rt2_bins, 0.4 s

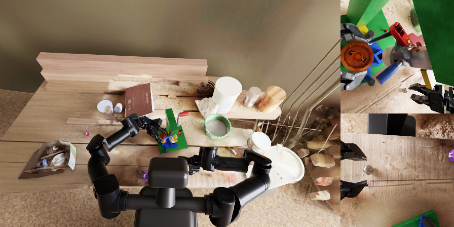R 263 -141 52, -2 26 -97, 100 1 -1, 41. L 481 46 101, -18 -69 -70, -97 25 0, 58. Camera -110 -7 1276, 56 0 -83, 4 -100 2

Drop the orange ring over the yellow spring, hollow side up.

0 128 128 128 128 128 128 156 128 128 121 128 128 128 150
